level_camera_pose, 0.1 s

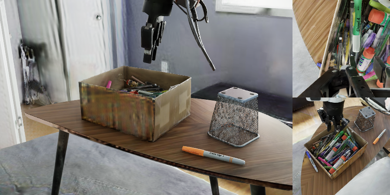R 10 219 904, -14 99 5, -31 0 -95, 33. Camera 381, 0 35 94, 100 0 0
R502555476486599505469500405033

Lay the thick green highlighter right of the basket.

R501565476487599504470500405033
